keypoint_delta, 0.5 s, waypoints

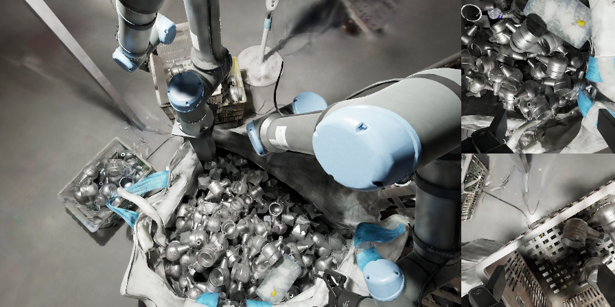R -353 839 671, -11 99 2, 27 1 96, 88. L 272 814 -220, -43 90 6, -15 0 -99, 88. Camera 1542, 0 96 28, 100 0 0

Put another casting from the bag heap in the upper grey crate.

R407508341562497480427500474 L500500500500500505499500496
